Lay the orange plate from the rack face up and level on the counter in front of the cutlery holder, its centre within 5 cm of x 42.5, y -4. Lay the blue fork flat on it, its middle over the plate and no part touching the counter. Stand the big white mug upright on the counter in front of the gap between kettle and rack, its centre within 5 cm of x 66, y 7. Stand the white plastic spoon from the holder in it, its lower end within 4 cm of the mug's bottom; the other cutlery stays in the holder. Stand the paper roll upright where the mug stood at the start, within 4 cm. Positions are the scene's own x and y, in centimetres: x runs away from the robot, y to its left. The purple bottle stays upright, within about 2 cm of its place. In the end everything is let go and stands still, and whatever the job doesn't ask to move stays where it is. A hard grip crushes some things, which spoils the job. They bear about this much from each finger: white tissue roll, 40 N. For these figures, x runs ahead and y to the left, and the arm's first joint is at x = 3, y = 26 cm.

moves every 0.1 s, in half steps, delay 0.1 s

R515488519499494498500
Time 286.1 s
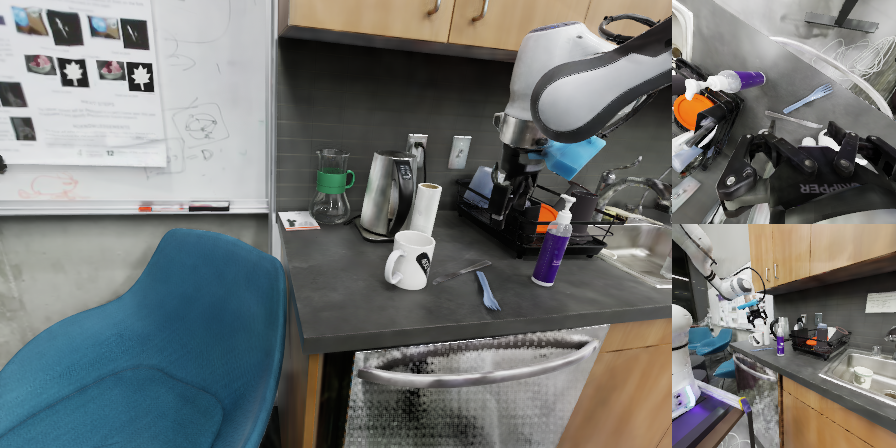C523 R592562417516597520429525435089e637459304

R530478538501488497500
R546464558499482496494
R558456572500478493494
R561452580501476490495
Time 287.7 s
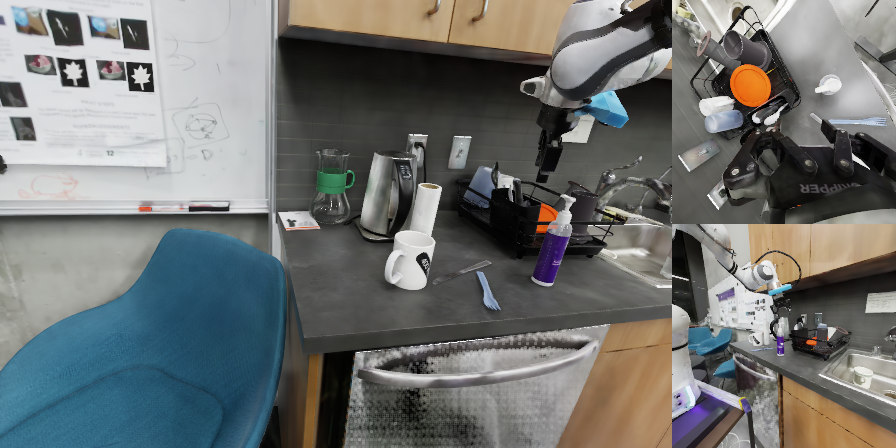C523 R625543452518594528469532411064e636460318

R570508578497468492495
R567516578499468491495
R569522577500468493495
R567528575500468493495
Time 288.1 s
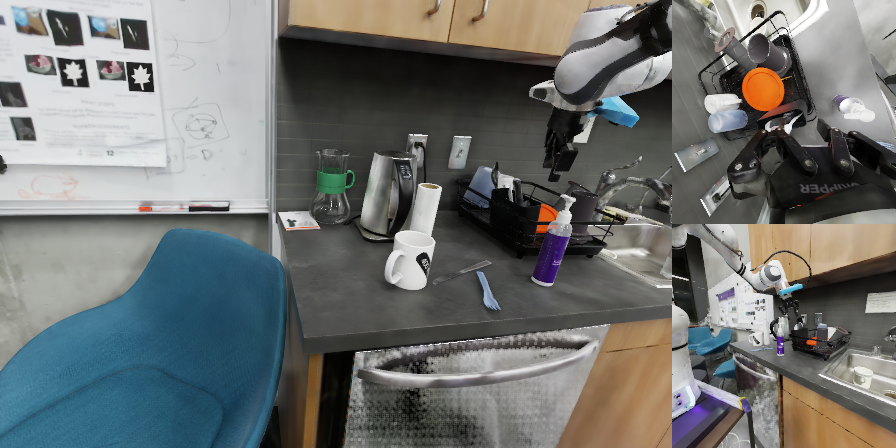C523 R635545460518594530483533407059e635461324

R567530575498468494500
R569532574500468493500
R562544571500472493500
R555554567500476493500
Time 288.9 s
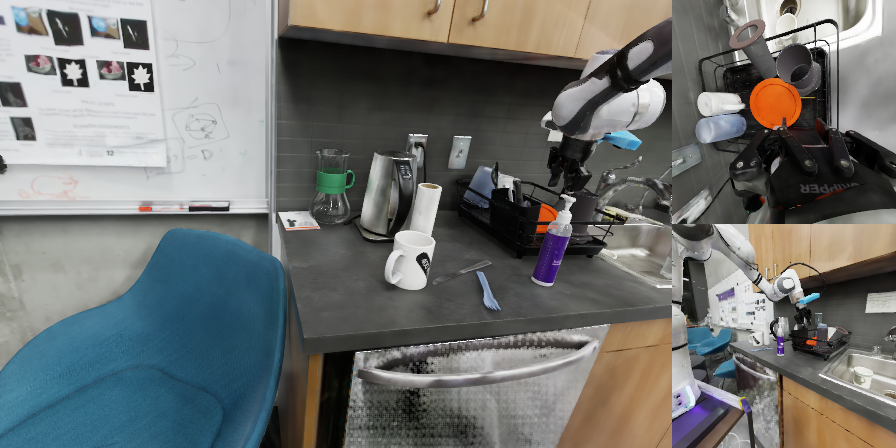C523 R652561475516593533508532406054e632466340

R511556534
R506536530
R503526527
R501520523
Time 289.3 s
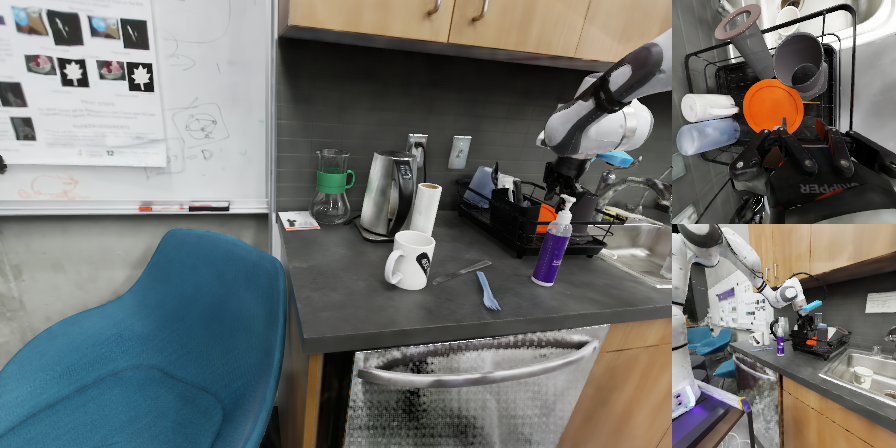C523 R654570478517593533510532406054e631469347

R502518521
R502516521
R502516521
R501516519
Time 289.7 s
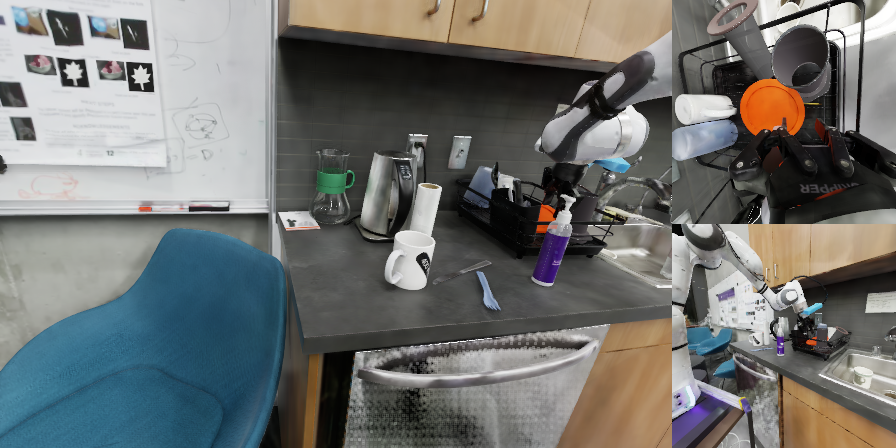C523 R655574479517593533510532406054e631471349

R501516519
R501512519
R500506517
R500500517
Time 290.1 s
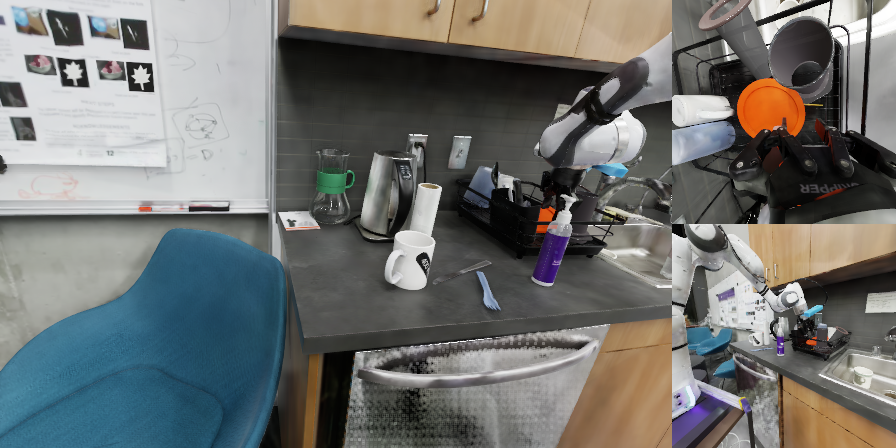C523 R655577480517593533510532406054e630472351

R498498516
R498496516
R497496514
R499496513
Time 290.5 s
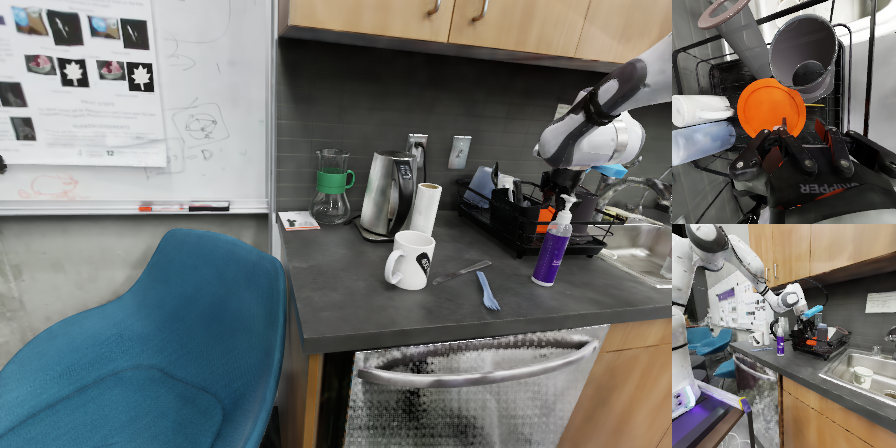C523 R655577480516593533510532406054e630472351

R499498510
R501500504
hold
hold
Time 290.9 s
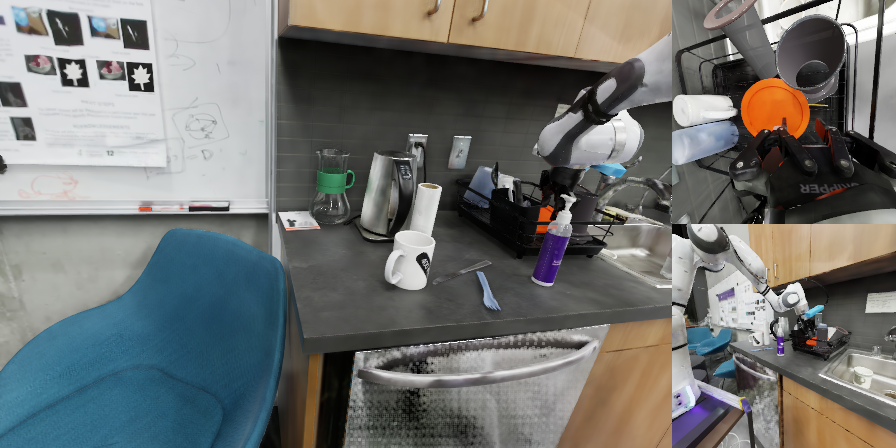C523 R655576482515593534510533406054e630472352

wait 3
R499518503
R501532504
R500538507
R501540509
R502536511
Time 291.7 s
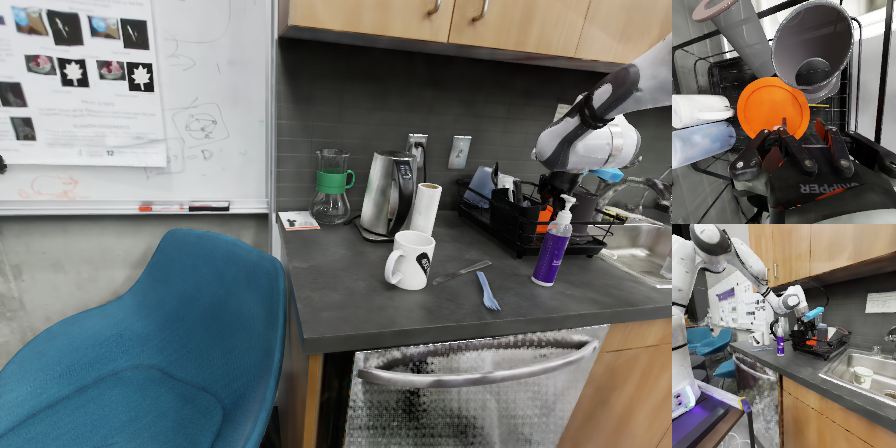C523 R655580482515593534510533406054e630474354

R502530511
R502524511
R504520509
R503512508
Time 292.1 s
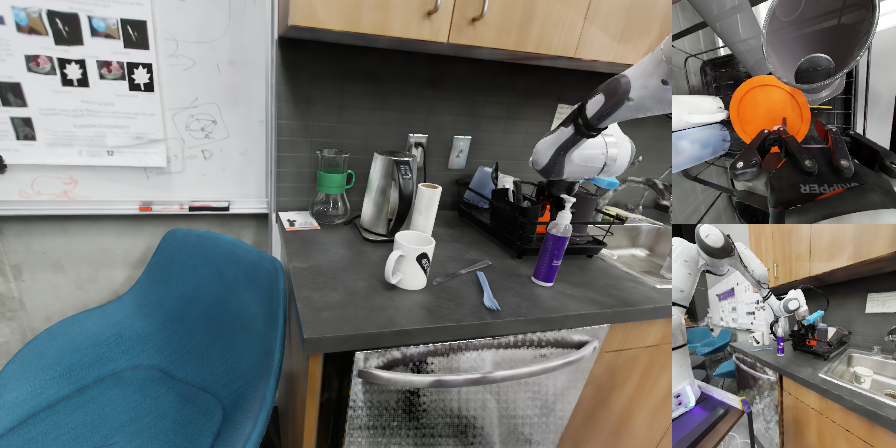C523 R655585483515593534510532406054e630476357

R503512508
R501512509
R501512509
R501510509
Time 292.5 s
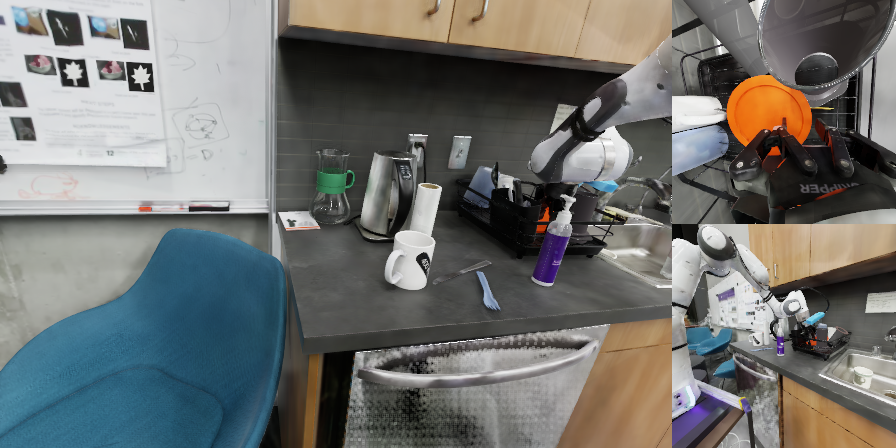C523 R655587484515593534510532406054e630477358

R502506506
R501502504
hold
hold
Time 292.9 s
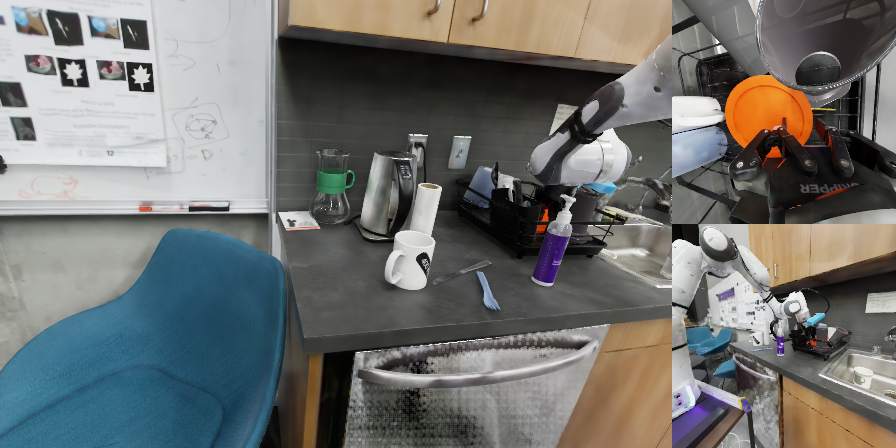C523 R656588484515593534510533406054e630477359

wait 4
R501500502498500501487
R503500501498500501487
R502500499498500501480
R501500497498500501490
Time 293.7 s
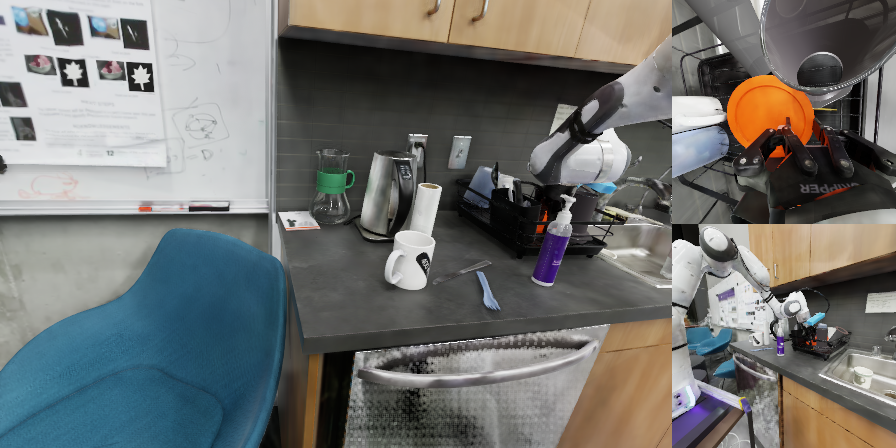C523 R656588485515593534510533406041e630477359

R498500497498500501481
R498502494497500499489
R498502494497500499480
R500504493497500499489
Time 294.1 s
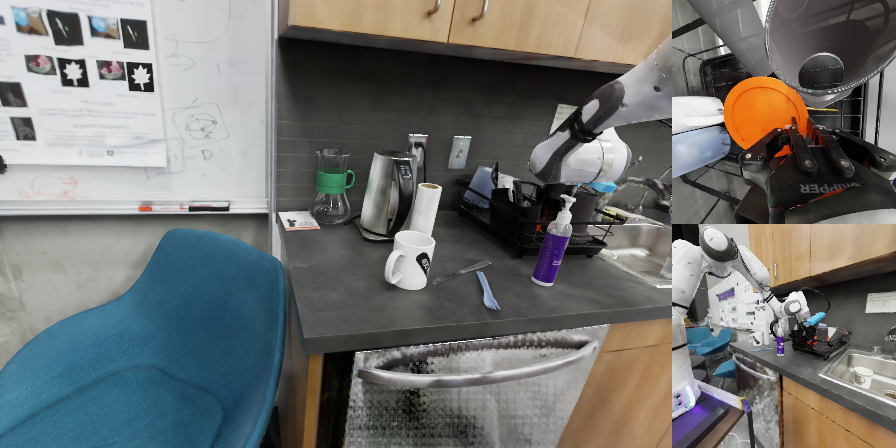C523 R656587485515593535510533406023e630477359

R500504493497500499478
R499502496500500500484
R499504496500500500484
R499504496500500500484
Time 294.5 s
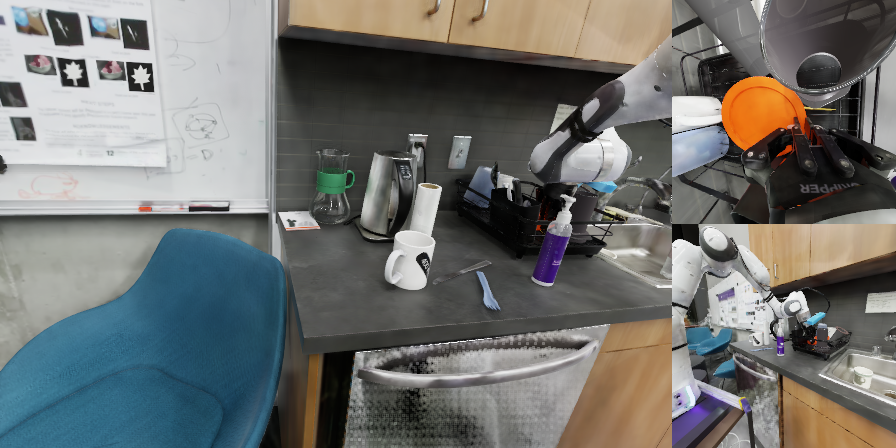C523 R656587485515593534510533406016e630477358

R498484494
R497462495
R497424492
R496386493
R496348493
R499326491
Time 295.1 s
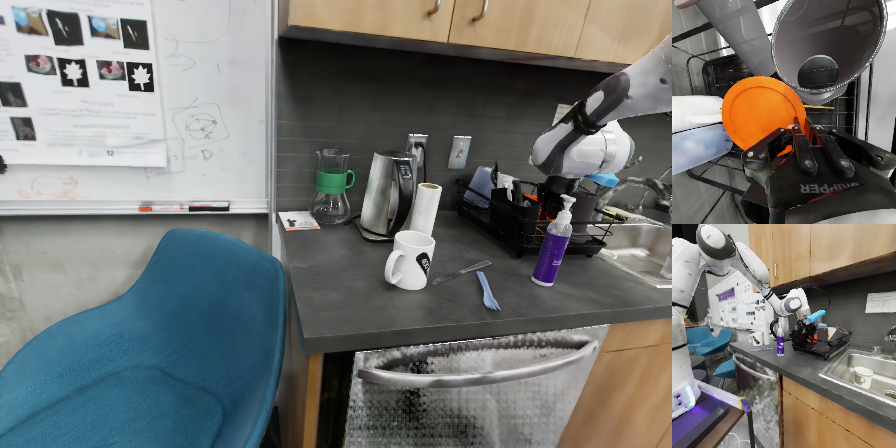C523 R655581485514593533510532406015e631475356

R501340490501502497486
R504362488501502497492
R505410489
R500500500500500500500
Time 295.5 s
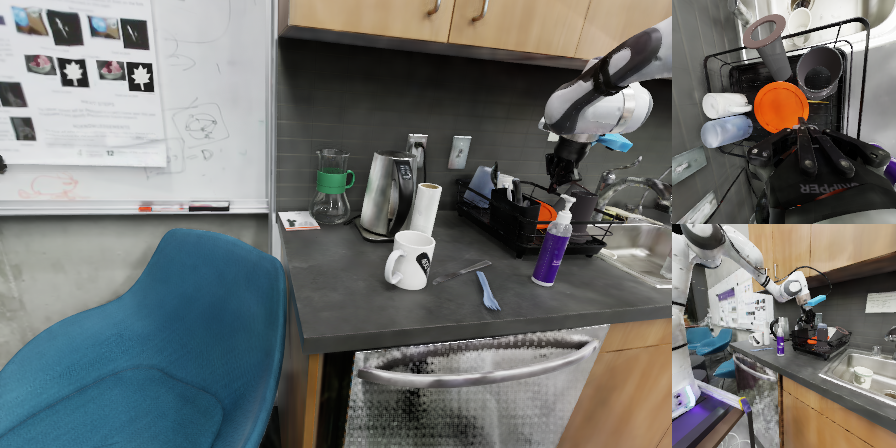C523 R654558484512593534511533406000e632470349

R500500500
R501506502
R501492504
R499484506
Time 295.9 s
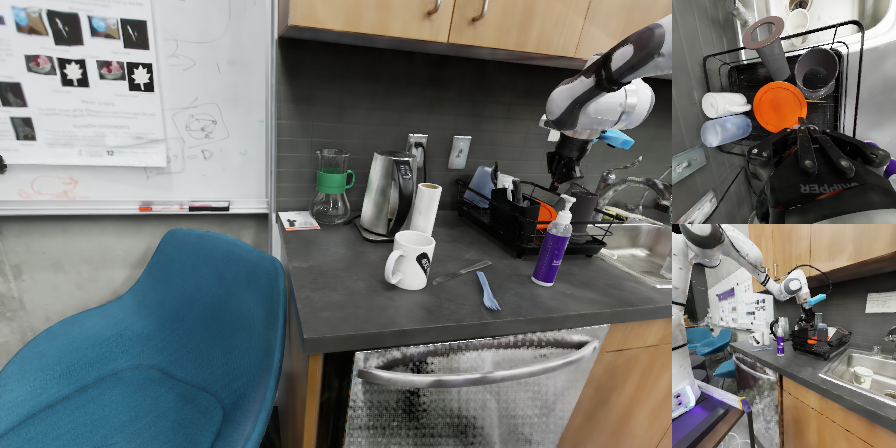C523 R654560483513594532511531406000e632470348

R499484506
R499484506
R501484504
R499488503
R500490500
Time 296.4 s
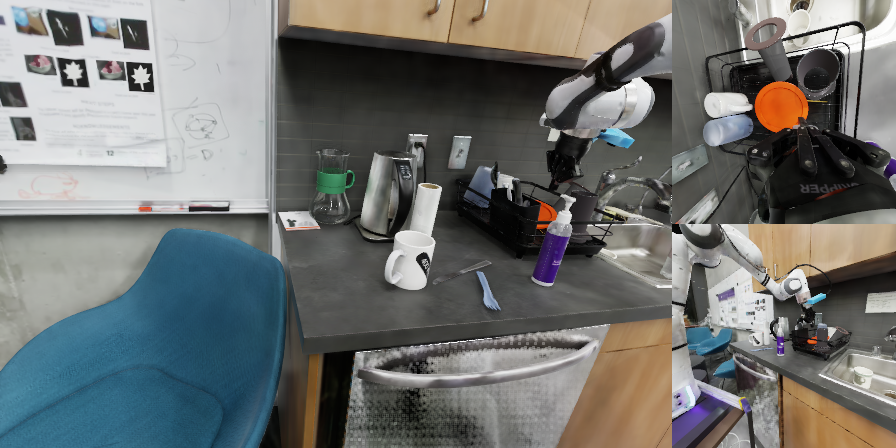C523 R654559484513594533511532406000e632470348

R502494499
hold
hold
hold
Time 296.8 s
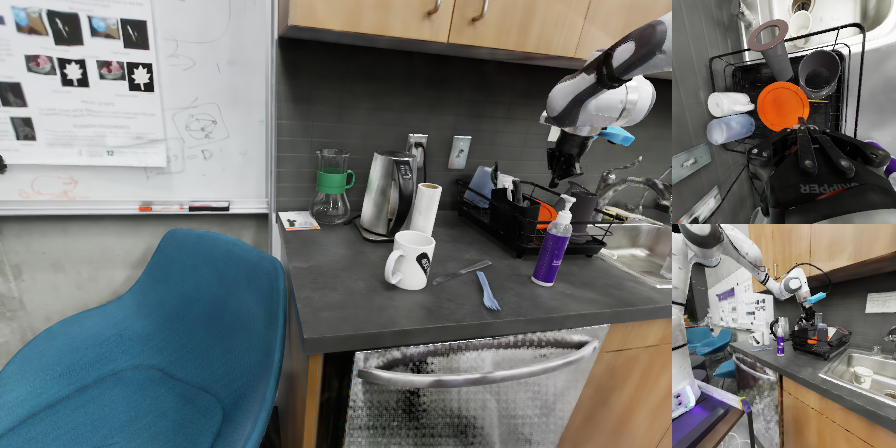C523 R654558484513593534511532406000e632470348

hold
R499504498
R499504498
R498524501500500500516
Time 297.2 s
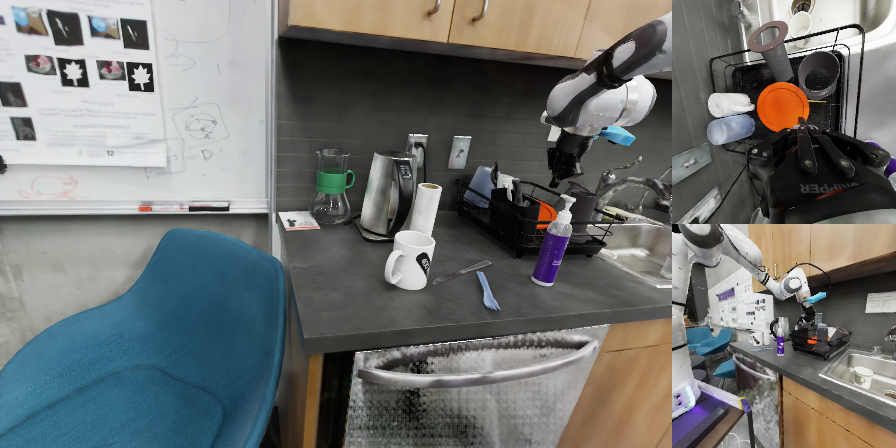C523 R654558484513593534511532406000e632470348

R498544501500502500516
R499566506497502499532
R498582511497504499522
R497594517497504499535
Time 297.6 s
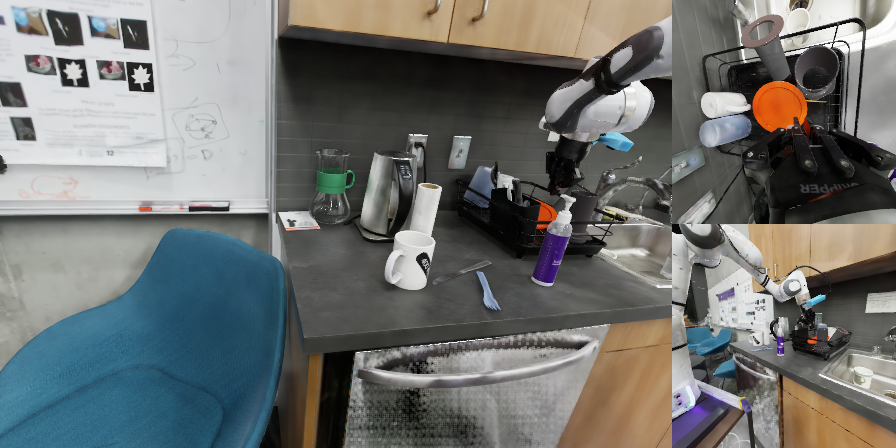C523 R654563483513594533511531406019e632470349

R496594519500504500530
R496586519500504500521
R496572519501504502512
R496558519
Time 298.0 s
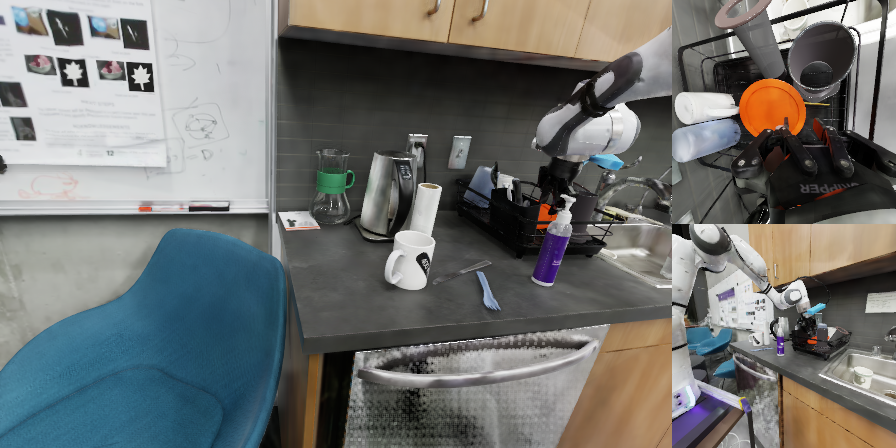C523 R655575484515594531512530405050e631474354

R496548519502504503500
R497540517502504503500
R498534516502504503500
R498530516501504504500
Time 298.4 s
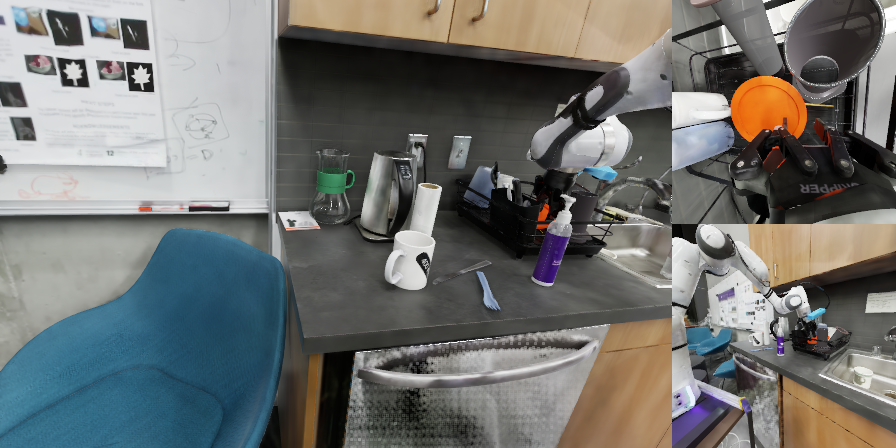C523 R654581485515594531512530405052e630476357

R500528517501504504500
R500528517501504504500
R502528521502504503500
R502522521502504503500
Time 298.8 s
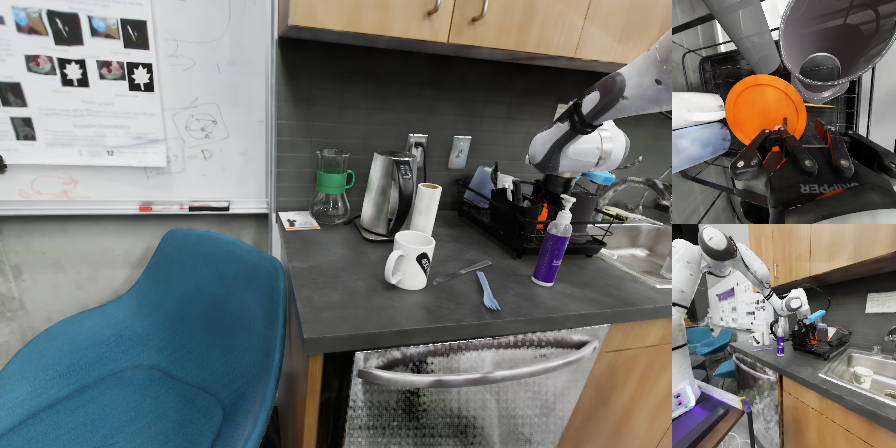C523 R654584485515594531511529405052e630477358

R502518521502504503500
R501512519503504505500
R499510520503504505500
R500508517502504503500
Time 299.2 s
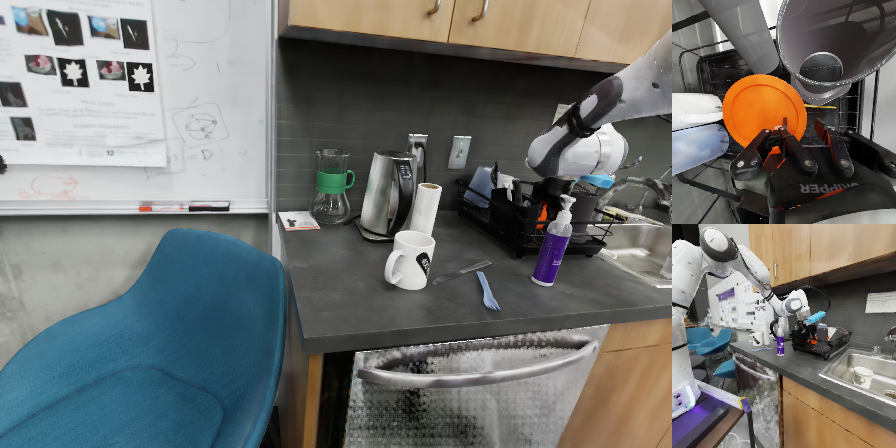C523 R655586485515594531511529405052e630478359

R500510517
R498508516
R499508513
R500504507
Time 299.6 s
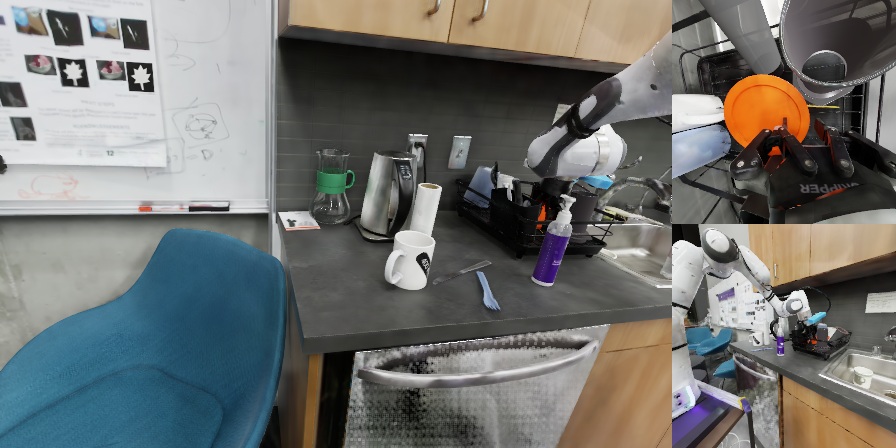C523 R655586487514594531510530405052e630478360

R501502504
hold
hold
R499498498
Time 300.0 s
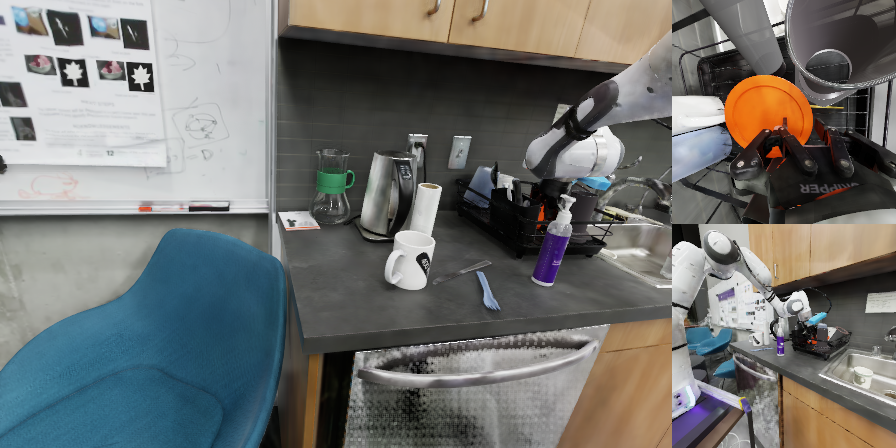C523 R655587488514594532509531405052e630479361

R499498496
R499498496
R499498496
R499498496
R499498496
R499498496
R499498496500500500490
R500498493500500500490
R502498492500500500483
R501498490500500500490
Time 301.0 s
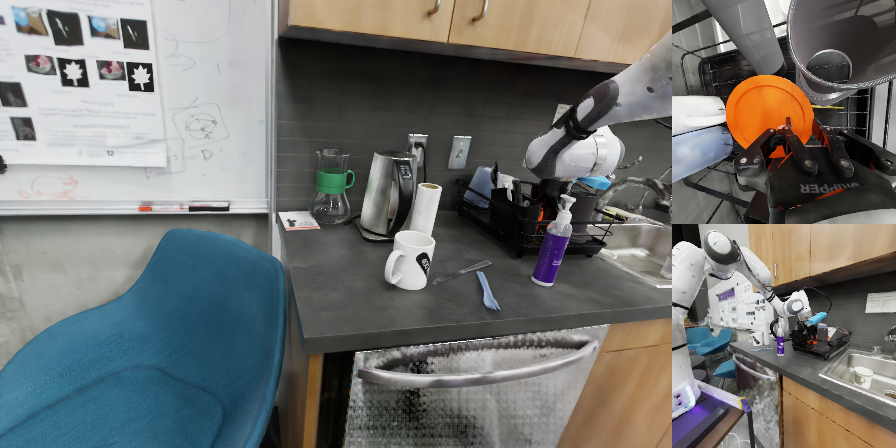C523 R655587488514594532509531405040e630479361

R501500487500500500482
R502502484500500500490
R502502484500500500482
R502504484500500500490
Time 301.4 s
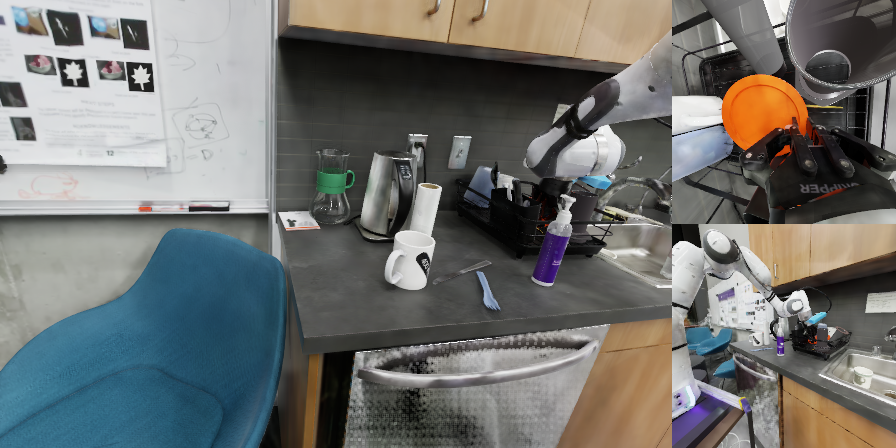C523 R655586488514594532509531405020e631479361

R500504486500498500480
R501502487500498500486
R501502487500498500486
R501504490500498500486
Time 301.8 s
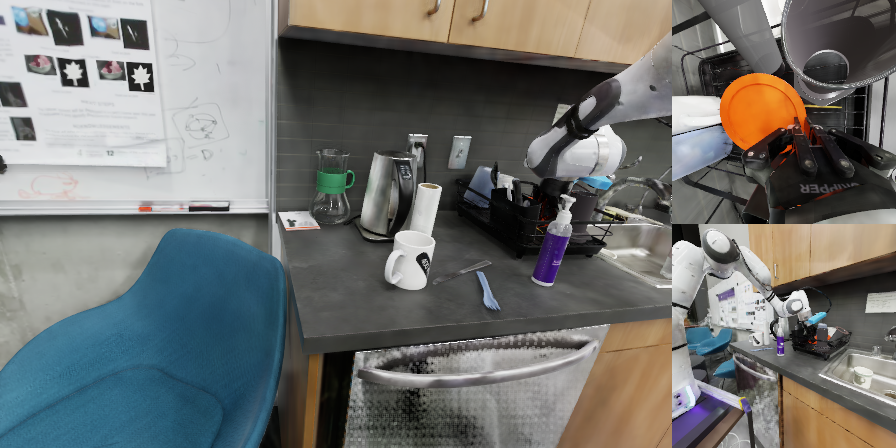C523 R655586487514594532509531405015e631479360

R499484488
R498462489
R497424492
R497392492
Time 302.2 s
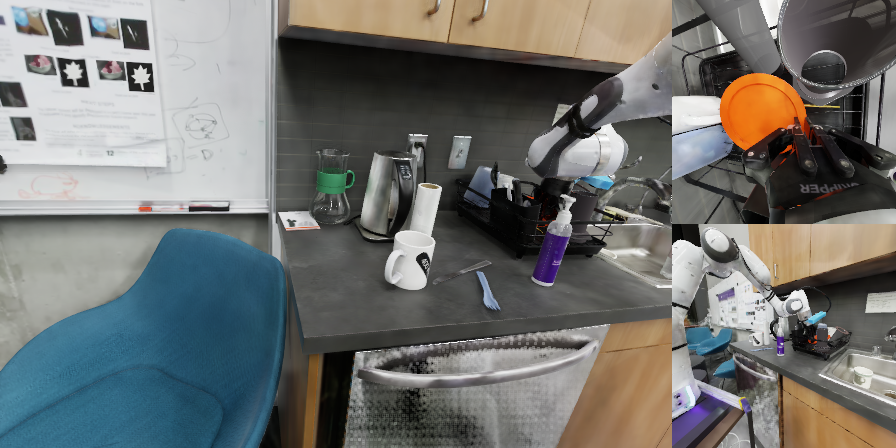C523 R655584487514593533509532406014e631477358

R497366488
R499348488
R501360490495498496490
R502380492494498494490
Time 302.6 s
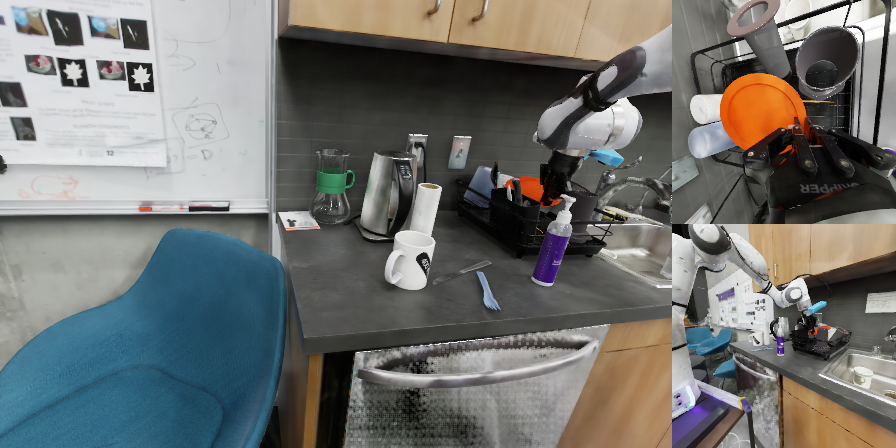C523 R654564486512593534508533406014e632472352

R504426495496500493490
R504464499496500493490
R506490501496500493490
R507498503494500494490
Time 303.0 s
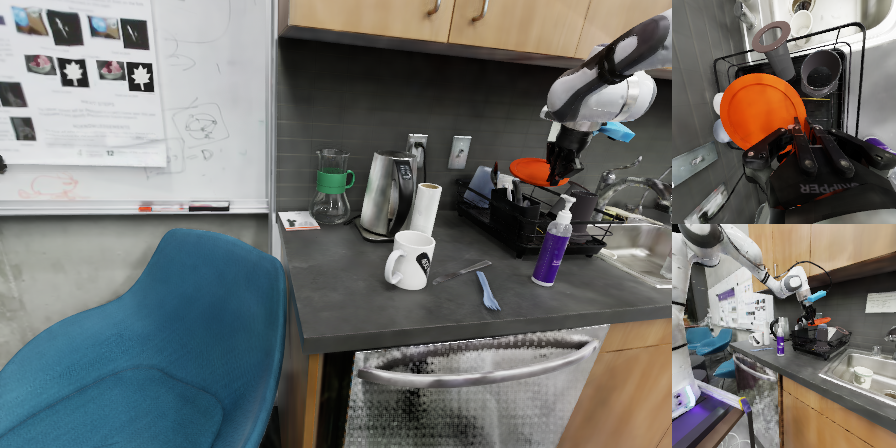C523 R653555485512593534509533406014e633469347

R507498503496500493490
R507498503496500493490
R506496506497502495490
R504496507
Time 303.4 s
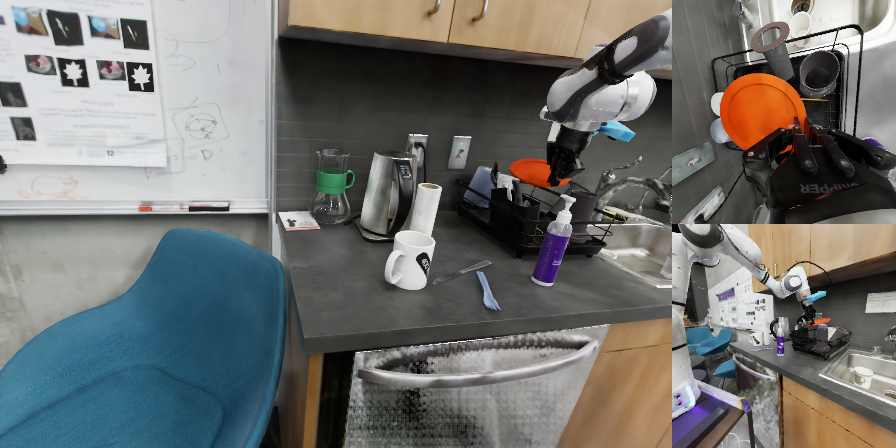C523 R654555485513594533510532406014e633470347

R506498508
R504502507
R503504505
hold
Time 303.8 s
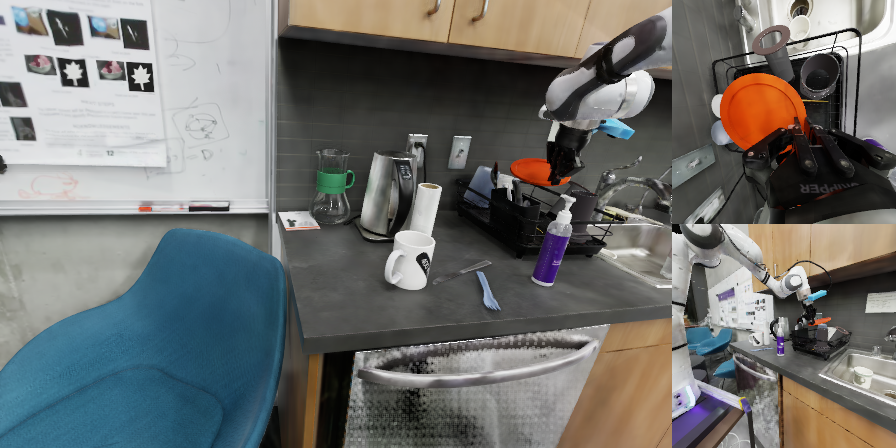C523 R654555485514594532509531405014e632470348

hold
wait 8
R505496472498494501490
R512496446496490501490
R522494418494486502490
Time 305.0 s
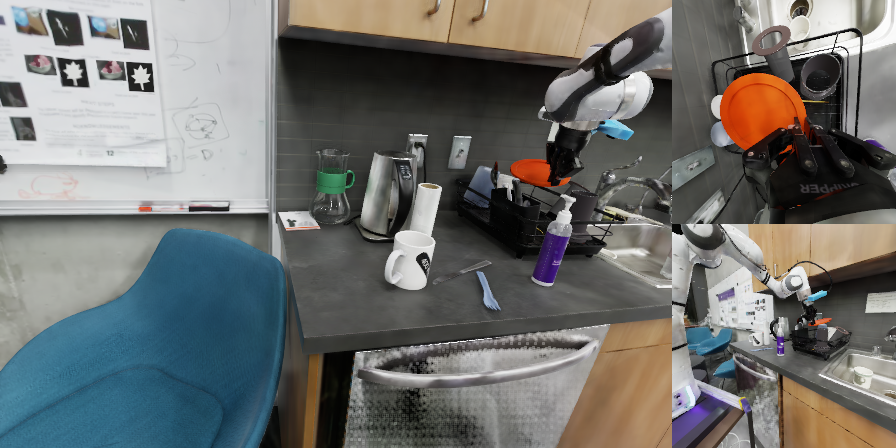C523 R655555485514594532510531405014e633469347

R526492396492482503490
R529490382491480504490
R527490376491478504490
R524492375491476504490
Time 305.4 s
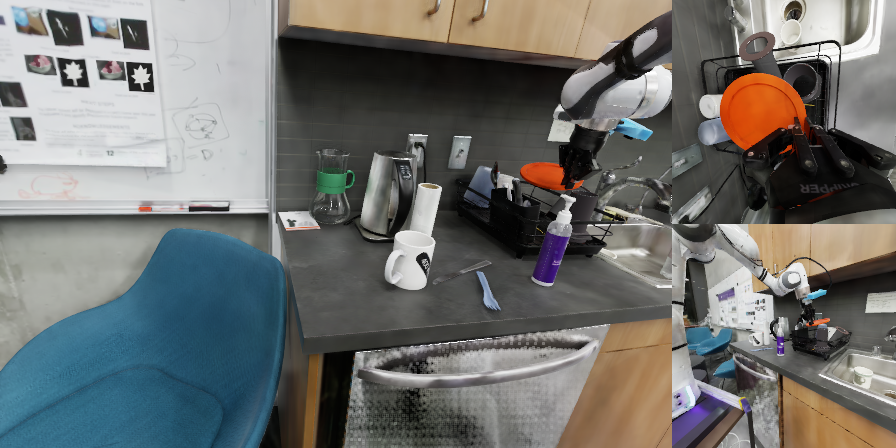C523 R660554473512595528515526405014e635466340

R520494376492476506490
R518498377492476506490
R519498378492476506490
R521500380492476506490
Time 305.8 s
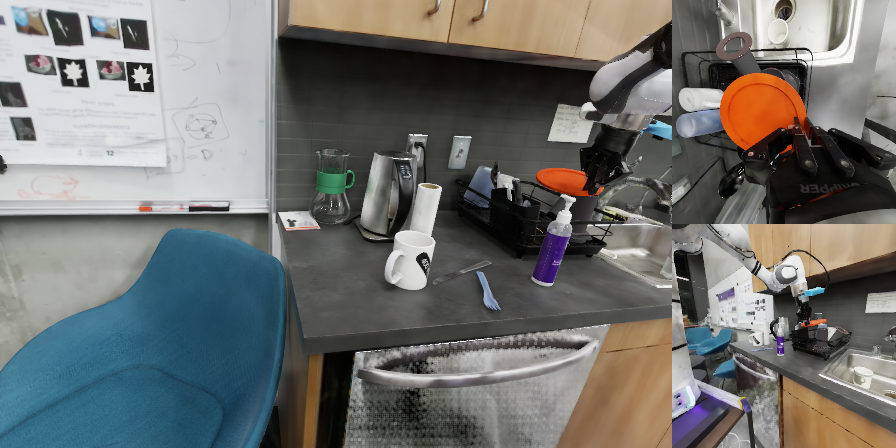C523 R664554460509596525522523405014e638462330

R521500380492476506490
R522502382493476504490
R520504383493474504490
R521508385492474503490
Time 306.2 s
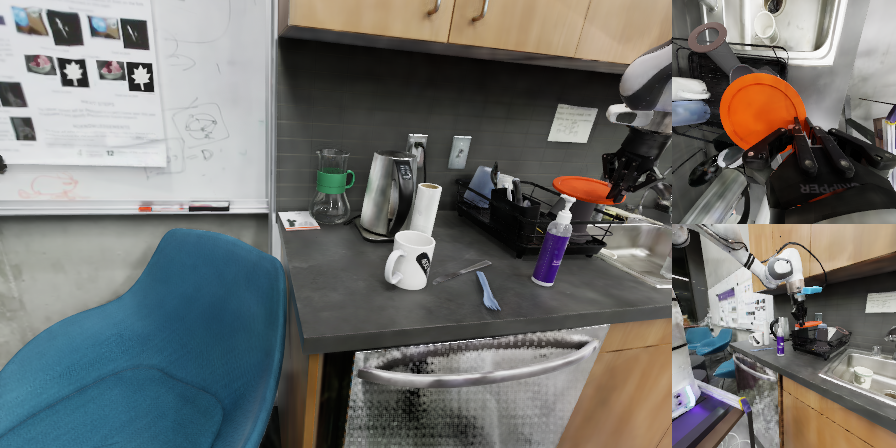C523 R669554444504598520531518407014e640460318

R521510385492474503490
R521512387493474504490
R518528394493474504490
R515542401493474504490
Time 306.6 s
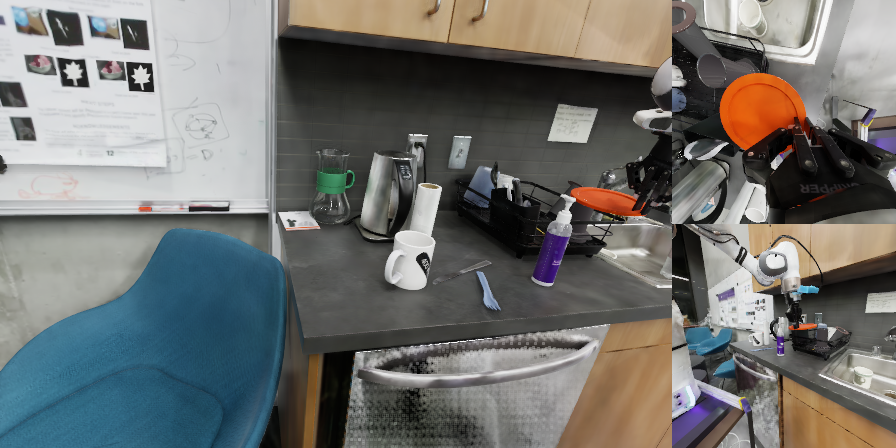C523 R673556431501599516539514409014e642460310

R511554408493474504490
R504570427495476503490
R499582445497478502490
R498588461498482501490
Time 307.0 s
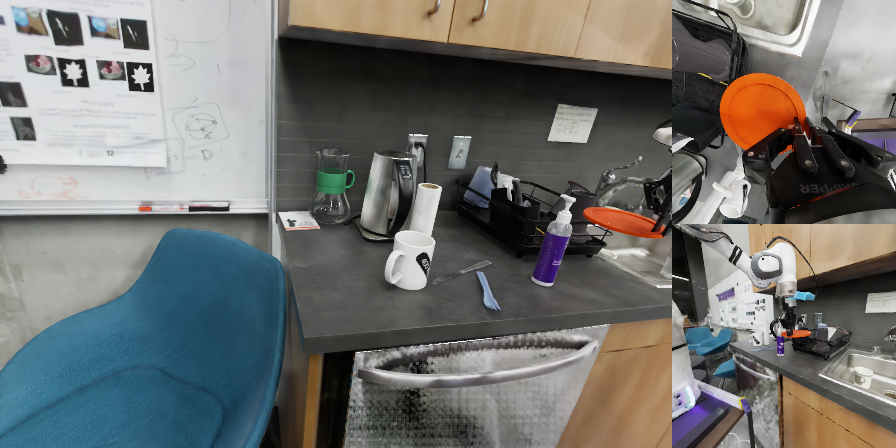C523 R676566418498600509548509413014e644460305

R496596476501484502490
R494602487501486502490
R492604496501486502490
R484606501501488502490
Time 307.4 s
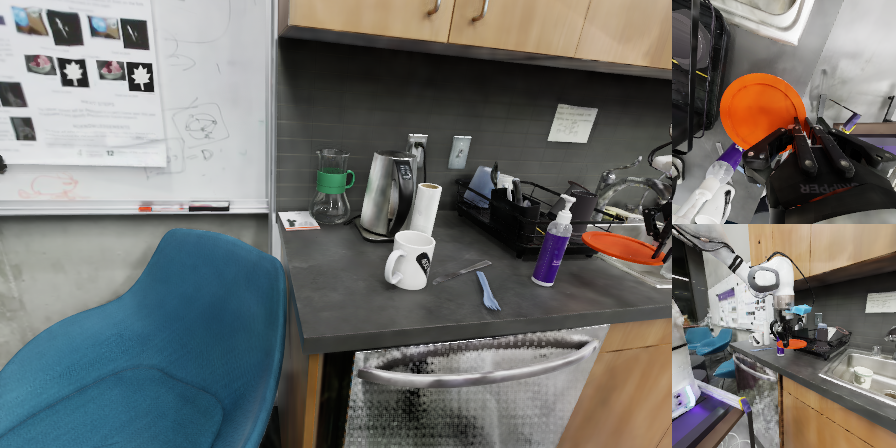C523 R676577414497600507552508415014e644460308

R482598505502490503490
R482588505504492502490
R486560504504494502490
R483548504504494502490
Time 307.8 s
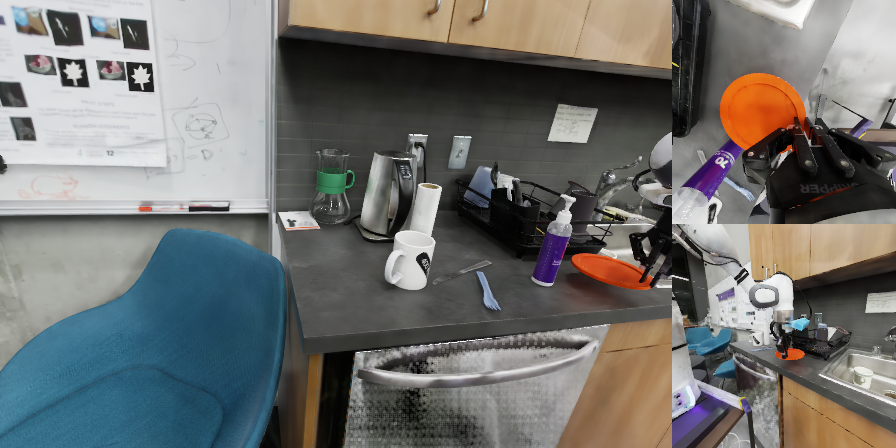C523 R674591413497600505555506416014e643460316

R479538502507496503490
R477534501507496503490
R478530500507496503490
R480526499507496503490
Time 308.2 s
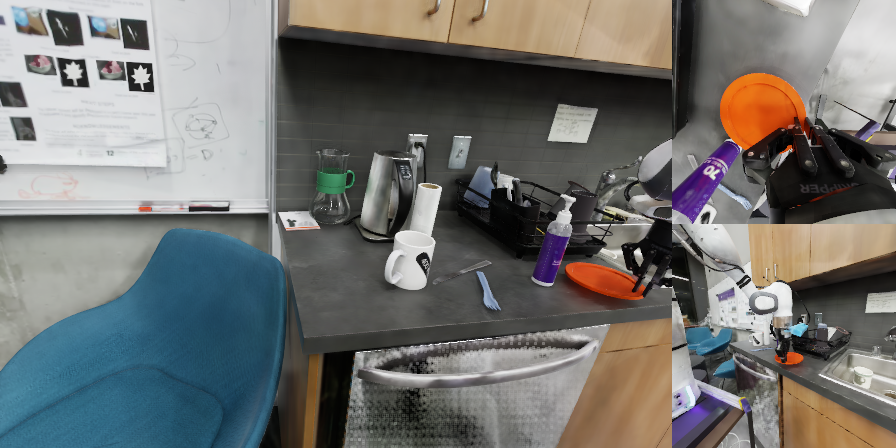C523 R672597413497600505555505417014e643461321

R481522501507496503490
R481520501507498503490
R481520501505498504490
R480520499505498504490
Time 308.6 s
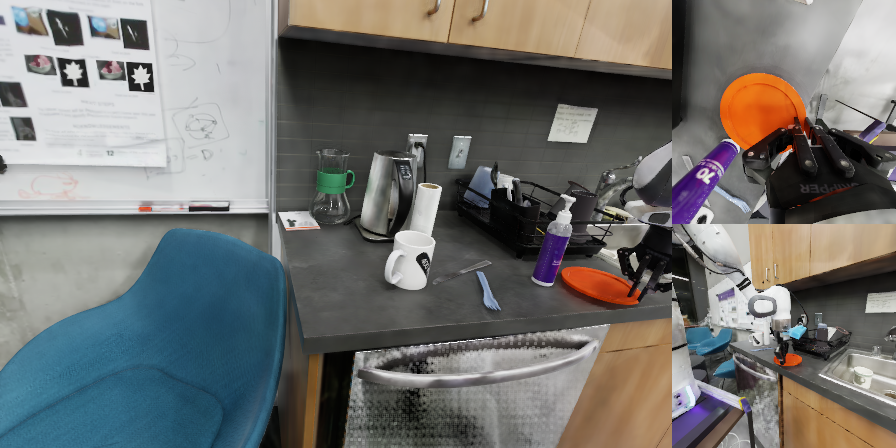C523 R670599412497600505556506417014e642461322

R483518500507498503490
R487514502507496503490
R489510502507496503490
R491508504507496503490
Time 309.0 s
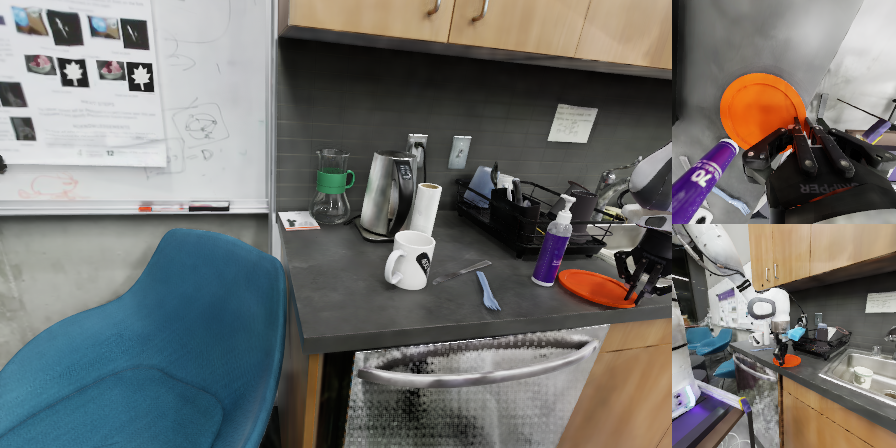C523 R669600412497600505556506417014e642461323

R491506504507498503490
R492506503507498503490
R493506500
R496504501
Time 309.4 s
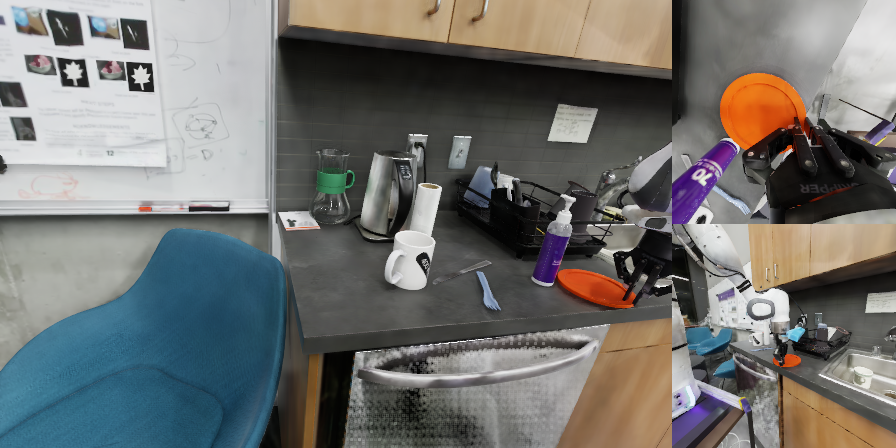C523 R668601412496600507556508418014e642461323

R496502501
hold
hold
hold
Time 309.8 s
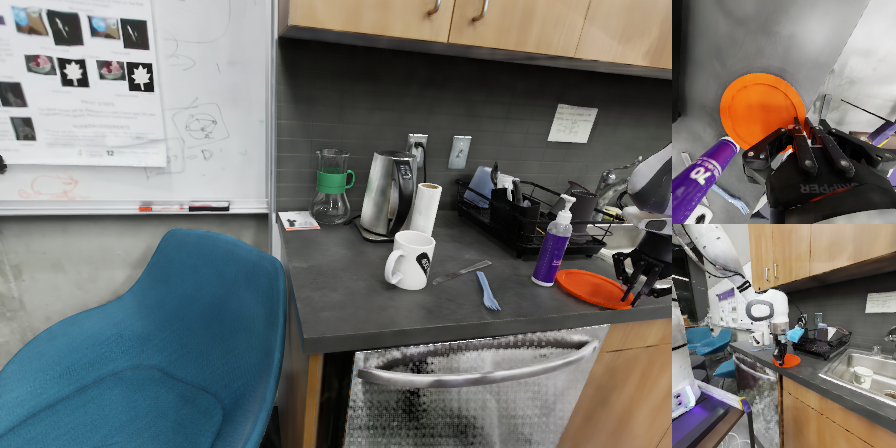C523 R668601412495600508557509418014e642461323

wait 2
R496498501
R489500502
R483500504
R481500503
R479500505
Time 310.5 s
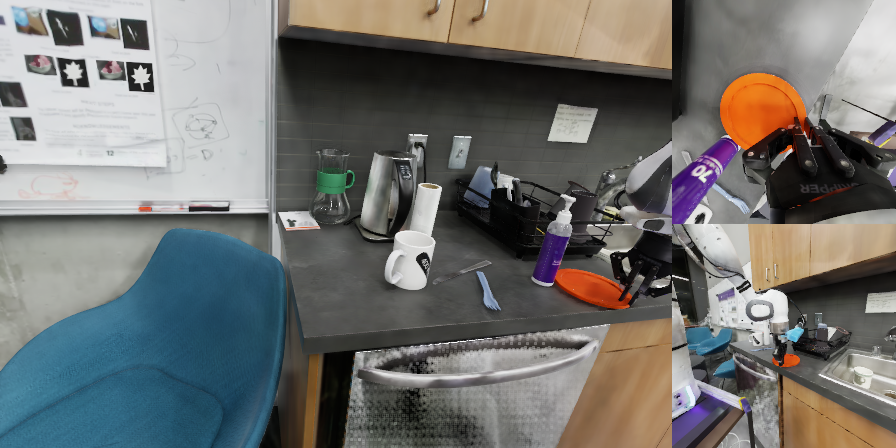C523 R666601413495600508557509419014e642461323

R479500505
R481500503
R481500503
R484502501
